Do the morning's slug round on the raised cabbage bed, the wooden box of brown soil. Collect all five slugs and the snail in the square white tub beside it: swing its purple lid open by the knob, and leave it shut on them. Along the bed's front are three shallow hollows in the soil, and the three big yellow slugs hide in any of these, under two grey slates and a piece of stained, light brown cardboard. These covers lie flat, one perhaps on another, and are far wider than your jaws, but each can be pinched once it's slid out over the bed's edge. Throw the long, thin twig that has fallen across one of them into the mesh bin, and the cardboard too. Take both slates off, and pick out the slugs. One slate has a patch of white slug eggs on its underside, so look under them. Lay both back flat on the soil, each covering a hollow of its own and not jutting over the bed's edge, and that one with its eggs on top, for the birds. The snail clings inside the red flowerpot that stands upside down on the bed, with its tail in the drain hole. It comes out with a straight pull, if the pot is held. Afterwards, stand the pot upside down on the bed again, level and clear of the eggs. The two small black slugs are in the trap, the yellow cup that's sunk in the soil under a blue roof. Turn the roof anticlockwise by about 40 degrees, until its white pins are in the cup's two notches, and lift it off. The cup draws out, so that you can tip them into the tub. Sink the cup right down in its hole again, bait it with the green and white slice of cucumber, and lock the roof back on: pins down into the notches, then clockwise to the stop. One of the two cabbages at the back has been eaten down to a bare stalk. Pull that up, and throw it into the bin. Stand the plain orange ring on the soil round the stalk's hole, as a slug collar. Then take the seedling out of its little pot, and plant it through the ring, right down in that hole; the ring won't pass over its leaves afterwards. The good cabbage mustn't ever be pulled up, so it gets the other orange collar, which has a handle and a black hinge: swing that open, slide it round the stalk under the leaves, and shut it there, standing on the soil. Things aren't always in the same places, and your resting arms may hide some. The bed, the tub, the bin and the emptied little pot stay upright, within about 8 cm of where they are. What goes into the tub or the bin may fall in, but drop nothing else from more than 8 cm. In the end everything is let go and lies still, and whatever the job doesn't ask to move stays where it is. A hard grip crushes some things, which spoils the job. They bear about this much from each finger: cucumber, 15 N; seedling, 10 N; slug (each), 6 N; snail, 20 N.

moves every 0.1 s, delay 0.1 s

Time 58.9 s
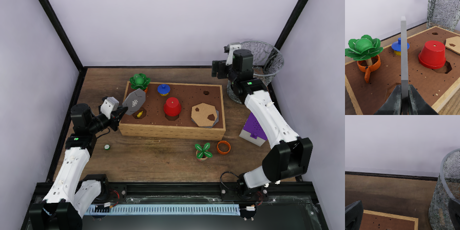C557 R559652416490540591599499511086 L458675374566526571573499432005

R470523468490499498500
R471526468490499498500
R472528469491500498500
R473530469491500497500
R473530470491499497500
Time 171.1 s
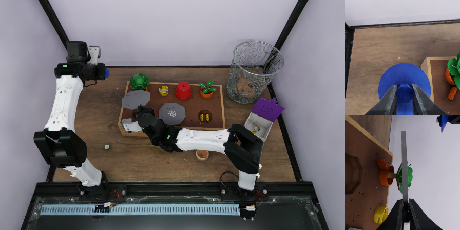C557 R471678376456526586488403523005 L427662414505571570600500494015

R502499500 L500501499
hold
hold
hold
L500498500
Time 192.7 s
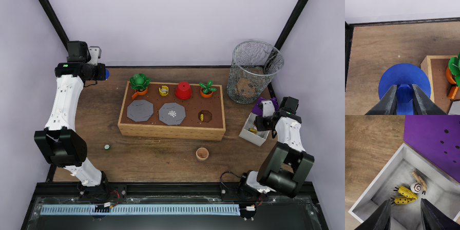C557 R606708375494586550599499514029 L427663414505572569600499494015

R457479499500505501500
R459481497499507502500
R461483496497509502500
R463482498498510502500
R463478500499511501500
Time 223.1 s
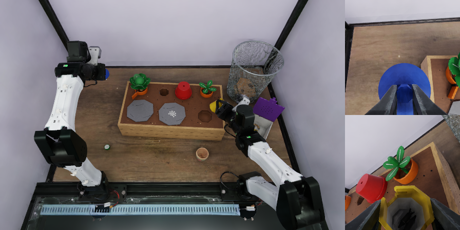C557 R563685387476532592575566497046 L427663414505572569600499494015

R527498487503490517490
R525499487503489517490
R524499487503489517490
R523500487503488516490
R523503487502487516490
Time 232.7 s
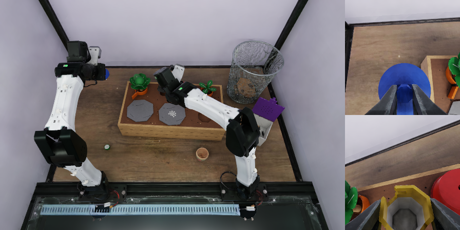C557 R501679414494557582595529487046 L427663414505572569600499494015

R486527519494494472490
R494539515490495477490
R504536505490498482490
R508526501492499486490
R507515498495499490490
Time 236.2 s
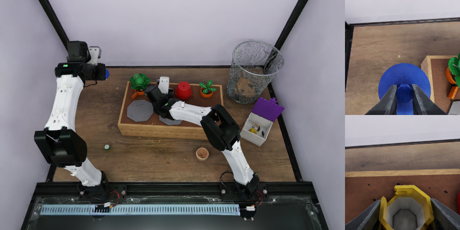C557 R495701420504544590600502494046 L427663414505572569600499494015

R501507500
R501506500
R501506500
R501507500
R501506500
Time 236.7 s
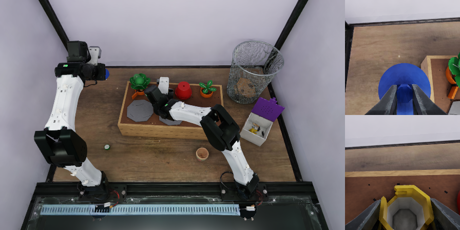C557 R495701420505543590600501494046 L427663414505572569600499494015

R501506500
R501506499
R501503500
R500501500
R501501500500500499525
R500501500500500499525
R500501500500500499524
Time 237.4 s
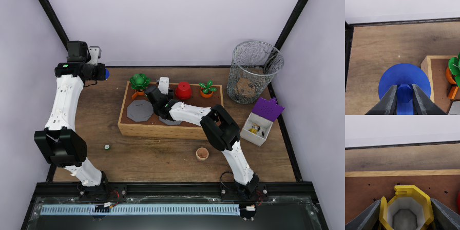C557 R495701420504543590600501495058 L427663414505572569600499494015

hold
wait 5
R501490500
R501480500
R501467493
R500457486
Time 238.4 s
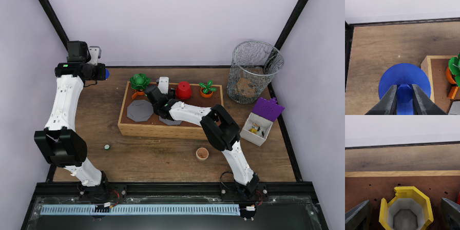C557 R495700420504543590600500495070 L427663414505572569600499494015

R498456474499497499500
R493454464499494500500
R486461455498489500500
R483474450496486498500
R483491449494484496500
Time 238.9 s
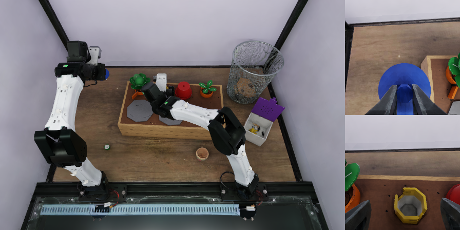C557 R492688412499544590600500501070 L427663414505572569600499494015

R482501450492482494500
R481504451492481494476
R479501451493481494476
R477499451493481495484
R476500452494481496500
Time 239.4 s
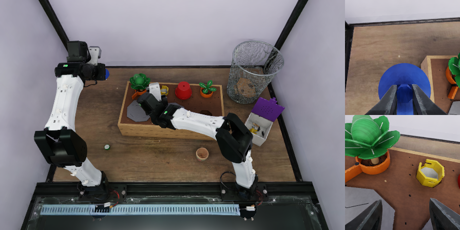C557 R484689396484551585598495521047 L427663414505572569600499494015

R475503452493480496500
R476506453493480495500
R475507455493480495500
R474508455493480495500
R473509455493480495500
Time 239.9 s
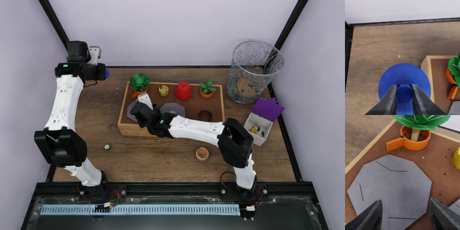C557 R474691381469557576590493543047 L427663414505572569600499494015

R472511456493480495500
R471512457493481495500
R469513458493481496500
R467515459493481496500
R466519459493480495500
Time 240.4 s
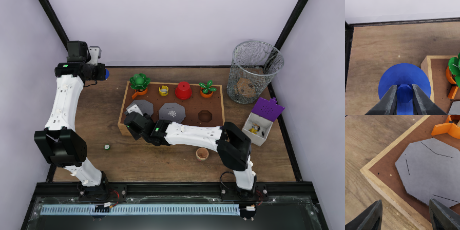C557 R464694367456563563578493562047 L427663414505572569600499494015

R466522460493480494500
R466521460493479494500
R465522461493479494500
R465523462492478494500
R465526467492477494500
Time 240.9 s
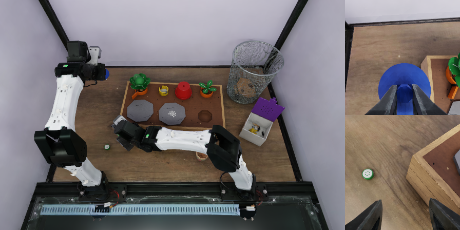C557 R451701355447570548562494578047 L427663414505572569600499494015

R465530471492476493500
R470532481493478494500
R475531488493481494500
R482527494494484495500
R489517496495488496500
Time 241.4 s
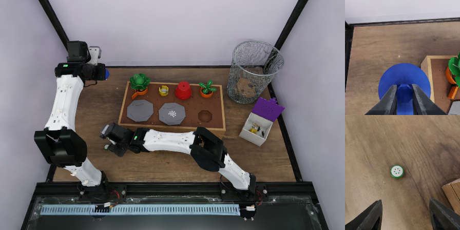C557 R439712348442576529542497591047 L427663414505572569600499494015

R492513499496492498500
R494511499497494498500
R492511498497495499500
R492513498497496498500
R494513498497496498500
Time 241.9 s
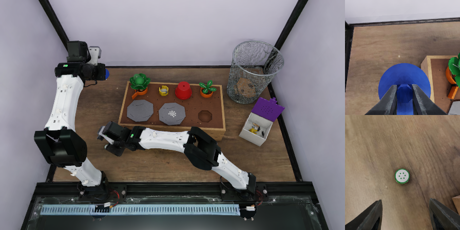C557 R435716349441577524535498594047 L427663414505572569600499494015

R495511499497497498500
R496510500498497499500
R496509500498498499500
R497508499498498499500
R497505498498498499500
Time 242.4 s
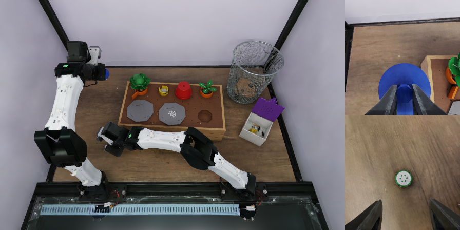C557 R433719350441578522533498594047 L427663414505572569600499494015

R498503498498498500500
R499502498
R500502498
R500502498
R500502498
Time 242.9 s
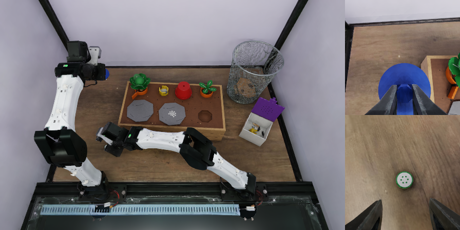C557 R433720350441578521532498595047 L427663414505572569600499494015

R500502498
R500502499
R500502499
hold
hold
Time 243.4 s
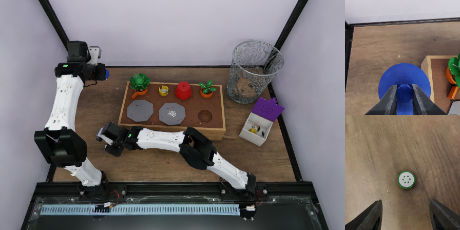C557 R433720349441578520531500595047 L427663414505572569600499494015

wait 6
R495506503500501502500
R490513506501501504500
R485519507501501505500
R482521508502501505500
R482515508501501505500
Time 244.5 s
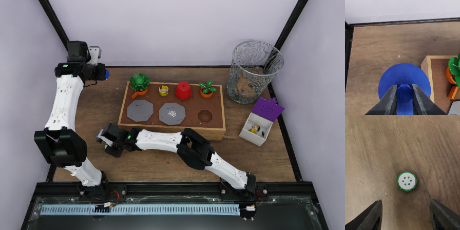C557 R431725350441578519531500595047 L427663414505572569600499494015

R482507508502501505500
R484500507502501505500
R486498507501501505500
R491498505501501504500
R494498504501501503500
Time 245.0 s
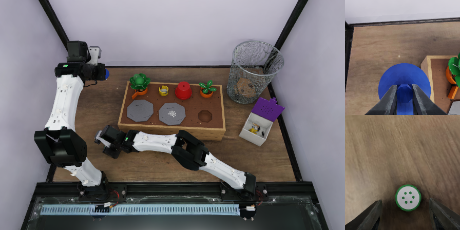C557 R427730352439577520531500595047 L427663414505572569600499494015

R496498503
R496497503
R496497503
R496497503
R497497502500500502478
R498498502500500502478
R499498502500500501486
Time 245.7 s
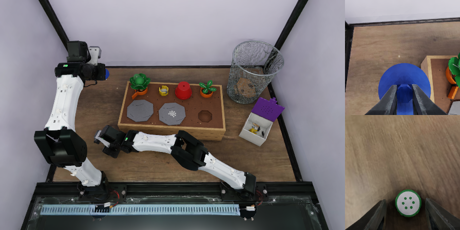C557 R426730352438576520531500595033 L427663414505572569600499494015

hold
hold
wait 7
R500490499
R501480499
R501471499
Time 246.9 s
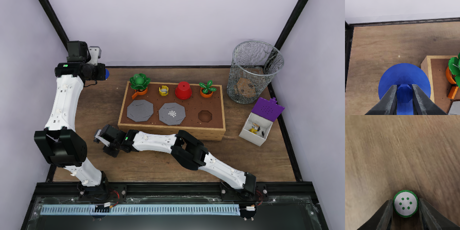C557 R425729353437575521531500595026 L427663414505572569600499494015

R503467498
R504463498
R505459498
R505466498
R505474497
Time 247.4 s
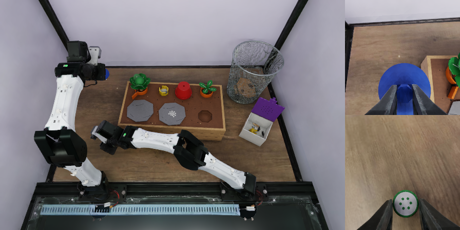C557 R424721353437575521531500595026 L427663414505572569600499494015

R506483497
R506485498
R504483498
R503482498
R502482499
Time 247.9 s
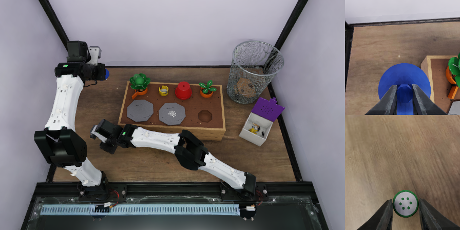C557 R425720353439577520531500595026 L427663414505572569600499494015

R501482499
R500485500
R500491500
hold
R501506499
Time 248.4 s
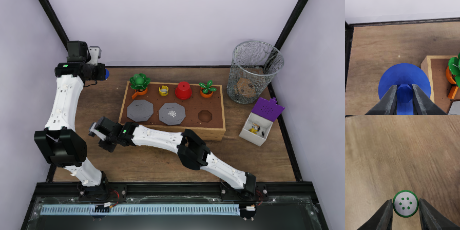C557 R425714353437575521531500595026 L427663414505572569600499494015

R501508500
R500507500
R501507500
R500507499
R500507500
R500507500
R501506500
R500506500
R500506500
R500506500
R500506500
R500506500
R500506500
R511496504500504499500
R521486509500508499500
R530475513500512500500
R531449519501515504500
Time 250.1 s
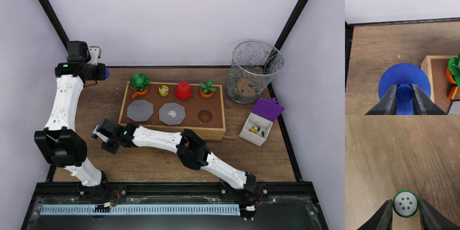C557 R429720352442579520533500594026 L427663414505572569600499494015

R529426523503517509500
R518430519504514510500
R522440517503514507500
R526453516502514504500
R535461518501516501500
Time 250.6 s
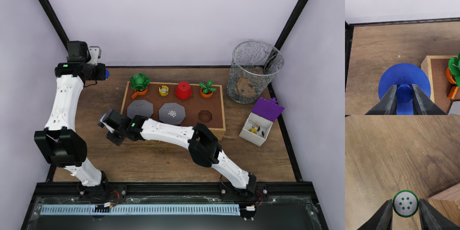C557 R438705358442576529546501589026 L427663414505572569600499494015

R539457519501517501500
R541450523502519503500
R542448526502519504500
R543453527502519503500
R543460529502519502500
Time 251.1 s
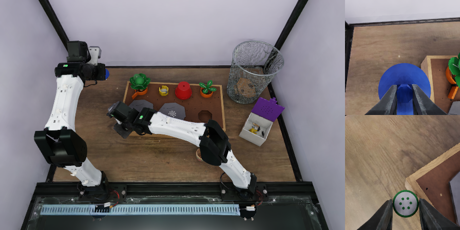C557 R449695365449577538560501580026 L427663414505572569600499494015

R543468531502520501500
R543475533501519501500
R542477535501519501500
R541480537502518501500
R540481538503518502500
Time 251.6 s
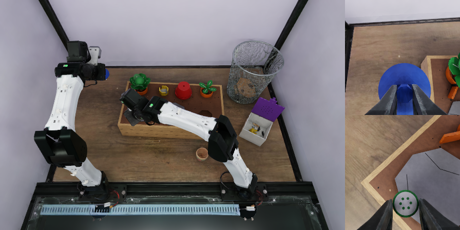C557 R462690378458578547575500566026 L427663414505572569600499494015

R538481537503518502500
R537481537503517503500
R536481537504517503500
R535481538504517503500
R535483538504517502500
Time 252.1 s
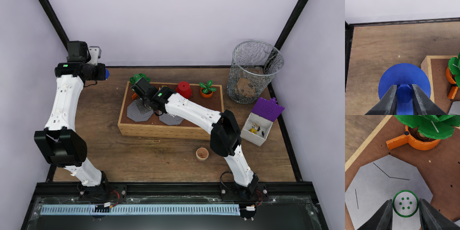C557 R475691392468578554586500551026 L427663414505572569600499494015

R534484539504517502500
R533485540504517502500
R531489540503517501500
R523496529502513500500
R521501525501512499500
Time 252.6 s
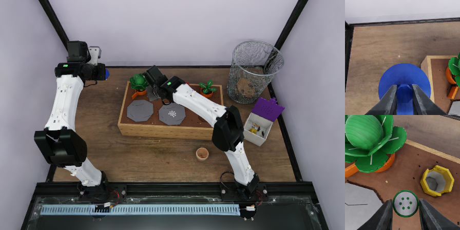C557 R486687407476576561594501535026 L427663414505572569600499494015

R520501521501511499500
R519497522502511500500
R515495518502509500500
R513499515502508500500
R510503511502506500500
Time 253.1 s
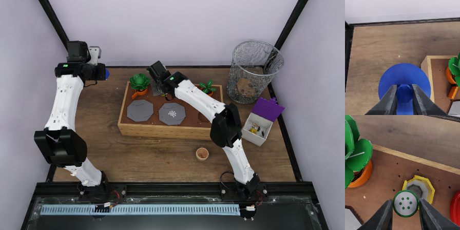C557 R492689414482576562596501527026 L427663414505572569600499494015

R508506508502505500500
R506507507502505500500
R506508507502505500500
R506506509503505500500
R506507509503505500500
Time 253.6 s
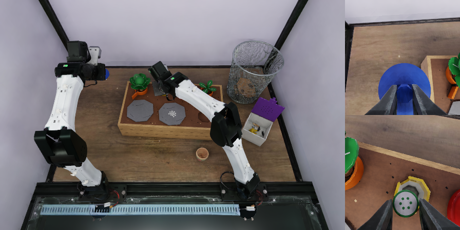C557 R493692415483577561597501525026 L427663414505572569600499494015

R506507509503505500500
R505504508503505500500
R504501507503504500500
R504500506503504500500
R504500506503504500500
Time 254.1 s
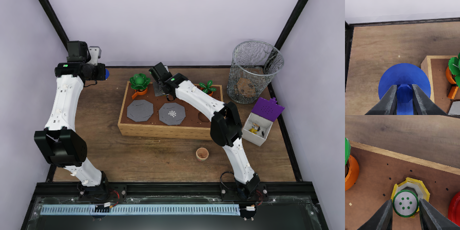C557 R494694416484577562597501524026 L427663414505572569600499494015

R504501505503504500500
R504500505502504500500
R503499503502503500500
R502498502
R501498501
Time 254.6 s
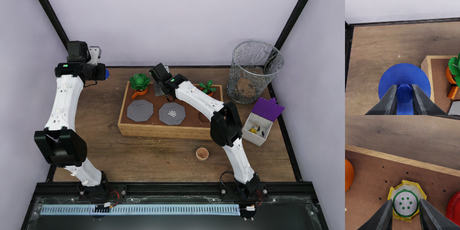C557 R495694417486575564598500521026 L427663414505572569600499494015

hold
hold
hold
R501504499
R501509500
R501507500
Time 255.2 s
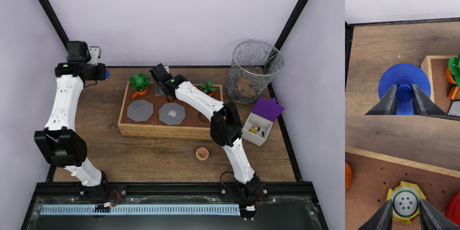C557 R495695417487575564598500520026 L427663414505572569600499494015

hold
R498494501
R499495500
R499496500500499501509
R499496500500499501509
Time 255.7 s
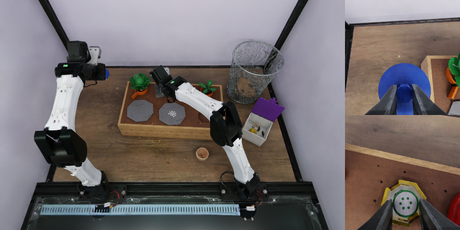C557 R495697418487575564598500520027 L427663414505572569600499494015

R499496499500499501506
R499496499
R499496499
R499496499
R499496499
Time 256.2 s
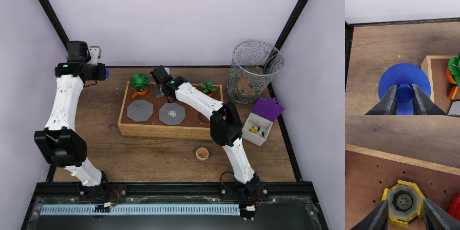C557 R495698418487576564598500519034 L427663414505572569600499494015

R499496499
R500483499
R500471499
R503458495 L514502498497500500490
R505452491 L528505495494500500490
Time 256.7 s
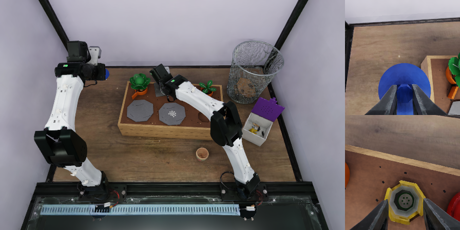C557 R495693418486575565598501520034 L427663414505572569600499494015

R519465486497502498500 L540507492491500500490
R532473484495504497500 L547508491489499500490
R542478485495506498500 L544511490487497501490
R548480487496508499500 L540514489486496501490
R550486487495509499500 L539515487485495501490
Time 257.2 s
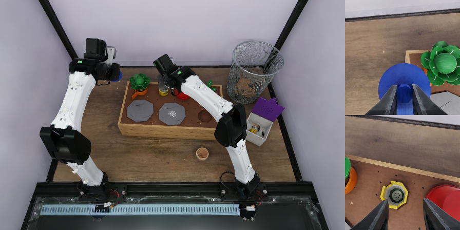C557 R502680416488575565598501517034 L444663412507577563600499490015

R547490488494509500500 L538515486485495501490
R544494488494508500490 L538515486485495502490
R544496488493508500490 L539515485484495502490
R544496487493508499493 L538515484484495502490
R544493487494508500500 L538516483484495503490
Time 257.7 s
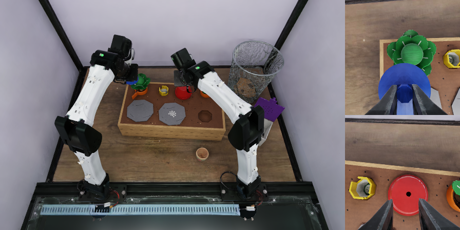C557 R520674413494577563600503507025 L462666410507585552600498491015

R544494486494508500500 L536519481486495503490
R544494486493508500500 L535521481488495503490
R544494487493508500500 L533526482495495503490
R543495486493508500500 L532527486501495503490
R543496485492507499500 L532529490506495502490
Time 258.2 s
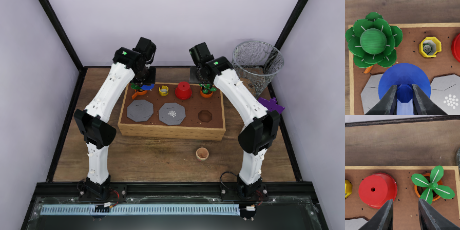C557 R538669411499579561600504496025 L479672405505591542600498492015

R543496484492507499500 L533521495512496500490
R543496484492507499500 L535510500517496498490
R543495485493507499500 L535505502519495497490
R542493485493506499500 L525498505516495497490
R541491485493505499500 L512494506512495497490
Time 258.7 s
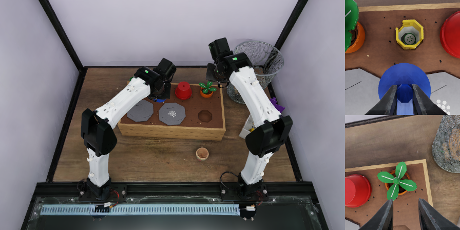C557 R555665408505582556599505484025 L493686400503588548600501492015

R541490485493505499500 L500489507509495498490
R540489485494505500500 L494489506506496499490
R540491484494504500500 L493490503504497500490
R540493483494504500500 L493491502503497501490
R540495483494504499500 L493493501503497501490
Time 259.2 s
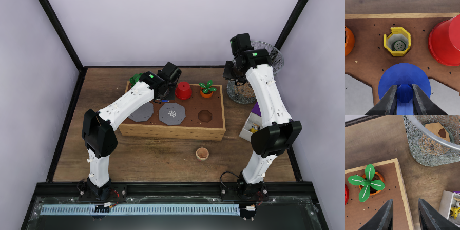C557 R573662405510585551596505473025 L496685401504584554600499493015

R540498484494504499500 L495495500
R539501484494504500500 L497498500
R539503485494504500500
R539508485494504500500 L500503500
R538512484493504500500 L500503499
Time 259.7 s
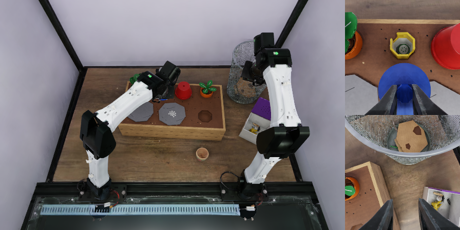C557 R590660401515587547593504463025 L495683401503582557600500496015

R537518484492504500500 L500503499
R536520486493504500500 L500503499
R536521487493503501500 L500503500
R535519489495503501500 L500503500
R524512495497501500500 L500503500
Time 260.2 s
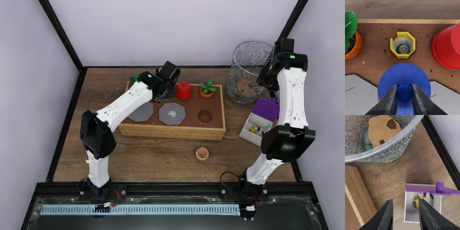C557 R607666395519590539588502453025 L495683401502582557600500496015

R520512496497501500500 L500502500
R518511497497500500500 L501502500
R518512497497501500500
R516512497497501500500
R511514499495500502500
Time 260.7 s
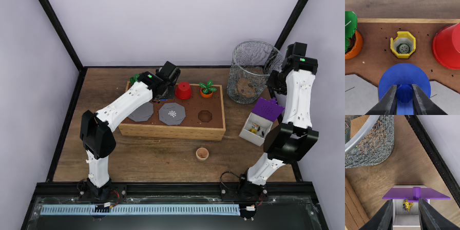C557 R617668392521591536586501449025 L495683401502583556600500496015

R506516501493499503500
R504518501492498504500
R503520502491498504500
R504520501490499504500
R504518500491499504500
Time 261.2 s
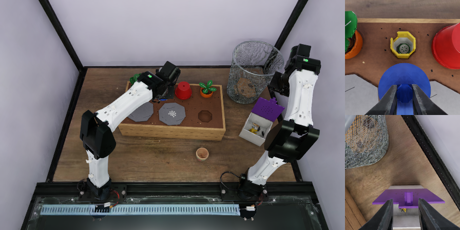C557 R620671392519592533585501448025 L495683401502583556600500496015

R503517500491499504500
R502515499492499504500
R501513499493498504500
R499511499494498503500
R499510499494498502500
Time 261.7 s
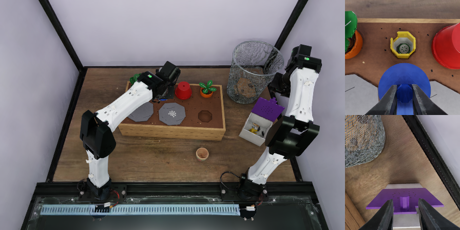C557 R621674392518594529585501447025 L495683401502583556600500496015

R498509500494498502500
R498509500495498502500
R499509500495499502500
R498507498496499501500
R499503499
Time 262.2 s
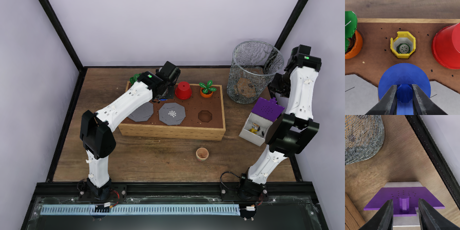C557 R621676392516595525585500448025 L495683401502583556600500496015

hold
R501498500
hold
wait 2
R499507501496500503500 L499499511
R498515501492500506500 L498498523
